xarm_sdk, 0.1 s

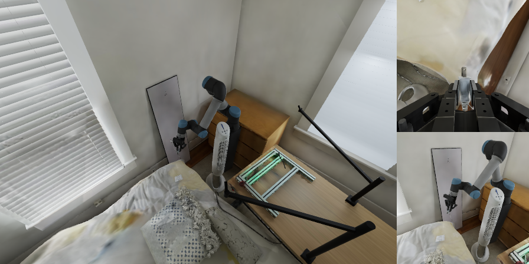R 631 -55 776, 29 9 -95, 57 -81 9, 16. Camera 1125 927 2120, -41 -56 -72, -81 59 0
arm.set_servo_cartesian([630.8, -54.6, 776.2, 174.3, -16.7, 36.9])
arm.set_gripper_position(164)

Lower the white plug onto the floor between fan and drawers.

arm.set_servo_cartesian([540.9, -123.9, 787.2, 172.8, -15.8, 46.8])
arm.set_gripper_position(0)
